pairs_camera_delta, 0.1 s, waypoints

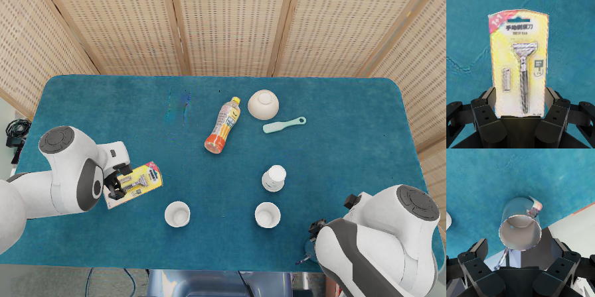R 282 267 707, -12 55 83, 83 52 -22, 85. L -327 107 830, 1 38 92, 42 83 -35, 66. Camera 867, -1 -39 -92

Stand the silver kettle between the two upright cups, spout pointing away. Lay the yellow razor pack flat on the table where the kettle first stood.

R: position x=+0 y=+0 z=+0 rotation rx=+0.0 ry=-0.1 rz=-0.3 grip=-1 | L: position x=-3 y=-6 z=+11 rotation rx=-0.6 ry=-0.3 rz=-0.5
